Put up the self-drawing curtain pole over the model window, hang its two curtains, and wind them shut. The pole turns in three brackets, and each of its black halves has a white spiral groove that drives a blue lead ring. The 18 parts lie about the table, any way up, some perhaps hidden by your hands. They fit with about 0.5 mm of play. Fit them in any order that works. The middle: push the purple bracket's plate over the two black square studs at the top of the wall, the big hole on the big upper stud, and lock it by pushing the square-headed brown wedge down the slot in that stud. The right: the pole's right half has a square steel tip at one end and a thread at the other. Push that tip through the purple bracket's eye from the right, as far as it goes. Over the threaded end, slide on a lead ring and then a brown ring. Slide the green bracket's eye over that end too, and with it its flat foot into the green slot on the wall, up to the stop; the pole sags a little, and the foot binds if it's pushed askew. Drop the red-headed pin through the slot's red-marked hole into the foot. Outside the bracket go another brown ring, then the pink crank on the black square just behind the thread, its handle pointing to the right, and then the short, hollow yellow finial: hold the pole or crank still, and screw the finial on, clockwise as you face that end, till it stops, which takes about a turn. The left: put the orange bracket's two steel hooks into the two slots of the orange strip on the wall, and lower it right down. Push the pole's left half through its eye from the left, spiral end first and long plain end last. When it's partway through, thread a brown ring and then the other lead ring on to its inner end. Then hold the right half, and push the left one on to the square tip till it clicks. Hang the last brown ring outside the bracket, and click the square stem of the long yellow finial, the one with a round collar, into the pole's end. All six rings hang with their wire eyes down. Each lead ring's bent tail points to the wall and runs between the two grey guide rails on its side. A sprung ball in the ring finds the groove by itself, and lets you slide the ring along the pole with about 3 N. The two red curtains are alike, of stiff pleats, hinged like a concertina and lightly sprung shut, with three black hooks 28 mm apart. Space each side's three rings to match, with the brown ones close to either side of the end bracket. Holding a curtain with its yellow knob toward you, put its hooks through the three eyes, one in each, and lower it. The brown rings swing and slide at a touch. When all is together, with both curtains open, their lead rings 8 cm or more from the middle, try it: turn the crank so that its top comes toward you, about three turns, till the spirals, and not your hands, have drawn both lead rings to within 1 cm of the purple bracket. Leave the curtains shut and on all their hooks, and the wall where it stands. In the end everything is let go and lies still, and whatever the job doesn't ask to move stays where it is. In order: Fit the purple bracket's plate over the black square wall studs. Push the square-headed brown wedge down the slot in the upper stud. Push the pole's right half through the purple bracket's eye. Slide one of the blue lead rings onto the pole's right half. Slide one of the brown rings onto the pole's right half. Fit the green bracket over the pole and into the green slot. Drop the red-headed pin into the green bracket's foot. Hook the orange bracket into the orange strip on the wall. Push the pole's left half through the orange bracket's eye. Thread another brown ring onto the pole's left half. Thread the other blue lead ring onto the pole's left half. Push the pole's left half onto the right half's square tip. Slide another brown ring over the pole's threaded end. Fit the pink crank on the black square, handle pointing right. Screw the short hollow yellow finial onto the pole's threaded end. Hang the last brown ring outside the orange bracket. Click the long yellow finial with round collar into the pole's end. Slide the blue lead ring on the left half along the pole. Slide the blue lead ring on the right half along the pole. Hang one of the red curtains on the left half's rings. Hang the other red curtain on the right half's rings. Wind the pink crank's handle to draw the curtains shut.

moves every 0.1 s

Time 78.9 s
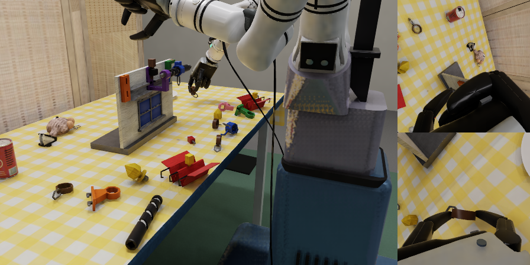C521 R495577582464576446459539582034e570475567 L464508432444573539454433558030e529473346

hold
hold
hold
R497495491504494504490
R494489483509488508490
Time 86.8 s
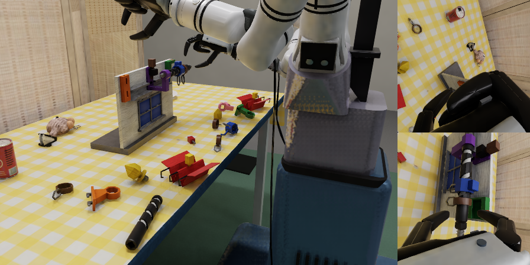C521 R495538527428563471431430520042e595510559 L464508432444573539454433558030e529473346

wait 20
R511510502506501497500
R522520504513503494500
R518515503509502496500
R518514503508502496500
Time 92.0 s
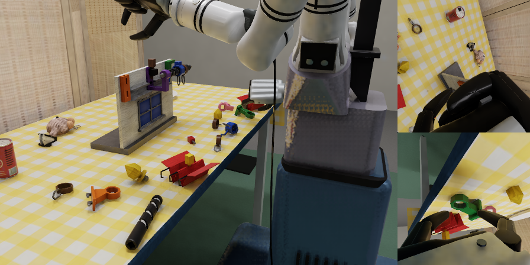C521 R548582539475574562403480485042e620519543 L464508432444573539454433558031e529473346

R506504501502502499500
R503503501
hold
hold
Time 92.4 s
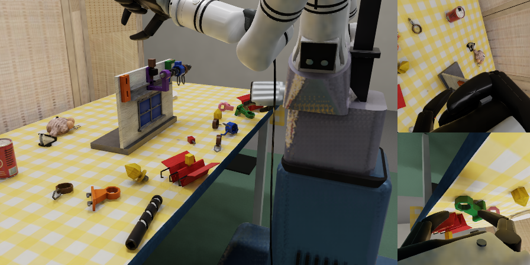C521 R549583539476574563403481486043e621520542 L464508432444573539454433558031e529473346

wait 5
R498505505
R496511510500499500500
R495513512
R495513511
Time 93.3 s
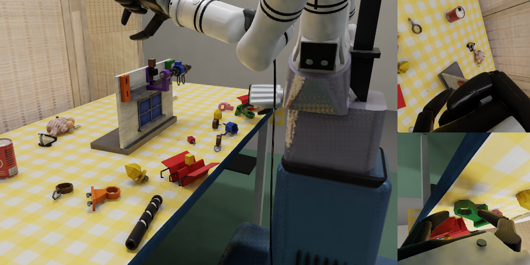C521 R548587543476574563403480486043e619521542 L464508432444573539454433558031e529473346

R496511508
R497508506
R497505503501499499488
R498503502501499499488
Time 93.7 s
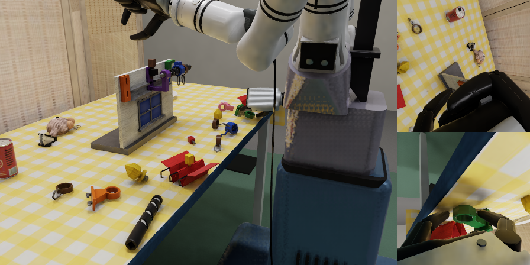C521 R547590546476573563403481486040e617522541 L464508432444573539454433558031e529473346

R499502501500499500461
R499501500500500500465
R499501500500500500472
R499500499500500500472
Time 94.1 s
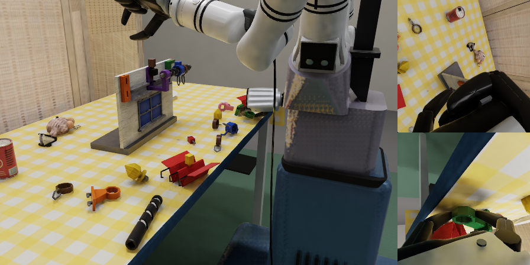C521 R547590546476573563403480486032e617522542 L464508432444573539454433558031e529473346

R500500499500499500473
R500497499
R500494499
R499486500
R499479500
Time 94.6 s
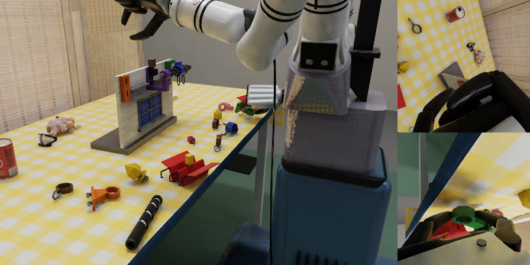C521 R547586546476573563403481485032e618520544 L464508432444573539454433558031e529473346

R500477500
R500476499
R500485500
R499495500
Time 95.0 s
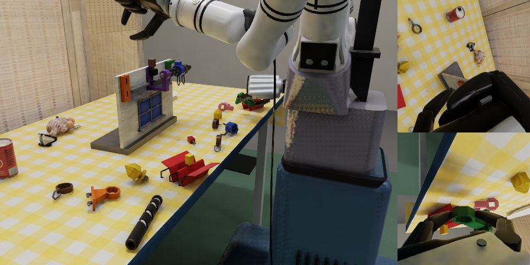C521 R547579546476574563403480485032e619515548 L464508432444573539454433558031e529473346

hold
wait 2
R491497499493498503490
R483494499486496507490
R480492501485495508490
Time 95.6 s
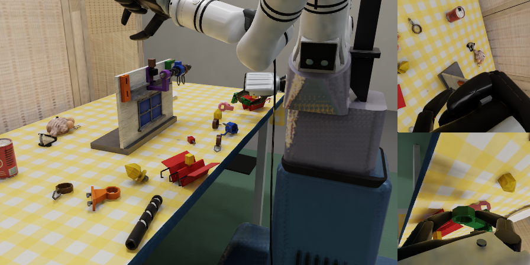C521 R542577545468580551405472486032e616514552 L464508432444573539454433558031e529473346

R479491501486494508490
R479491501486494508490
R479490501486495508490
R479489501485495508490
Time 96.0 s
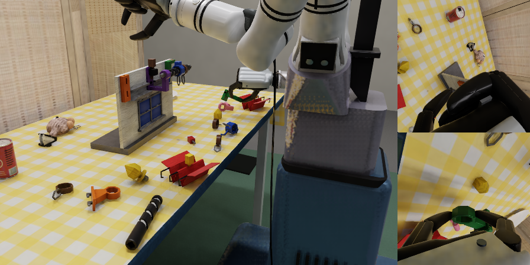C521 R533574544455585527411457487032e611510557 L464508432444573539454433558031e529473346

R478488502485495508490
R478487503486495508490
R478486502485494507490
R479486502485494507490
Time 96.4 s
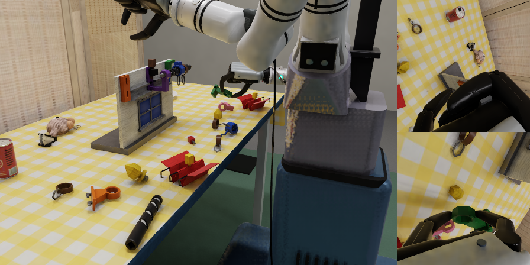C521 R524569544445583501417445493032e605508560 L464508432444573539454433558031e529473346

R479486503486495507490
R478485502485495506490
R478484502485495506490
R478483503485495506490
